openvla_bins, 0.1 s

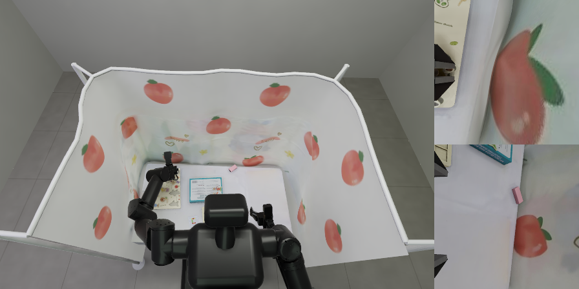R 248 374 1354, -14 -39 91, 99 -12 10, 86. L -310 176 1584, -10 4 99, 98 -15 10, 10. Camera 1499, 1 -51 -86

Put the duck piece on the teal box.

128 128 128 128 128 128 205 134 125 120 128 131 132 11
